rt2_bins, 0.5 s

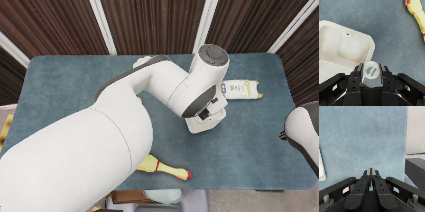R 372 -438 258, 0 1 -100, -100 3 0, 1. L 479 -138 209, 0 0 -100, -60 80 0, 29. Camera 210 -27 872, 39 2 -92, 3 -100 -1

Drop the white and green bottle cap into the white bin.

0 128 128 128 128 128 128 254 138 93 124 128 128 121 254
